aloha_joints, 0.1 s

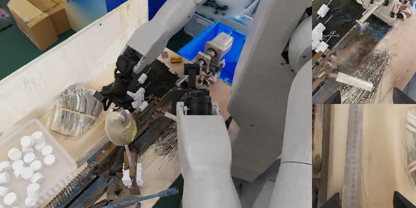R joints -59 -32 92 94 -61 -40 -1, 532 94 67, 22 52 -83, 92 -40 -1, 50. L joints 18 74 -53 -150 50 45 3, 258 72 251, 20 -64 -74, -95 -31 0, 51. Camera 199 542 893, 18 -54 -82, -95 -32 0
[0.308, 1.289, -0.923, -2.617, 0.878, 0.792, 0.044, 0.56, -1.022, -0.556, 1.610, 1.642, -1.073, -0.695, -0.011, 0.56]

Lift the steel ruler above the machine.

[0.308, 1.289, -0.923, -2.617, 0.878, 0.792, 0.044, 0.58, -1.024, -0.553, 1.613, 1.639, -1.068, -0.697, -0.008, 0.57]
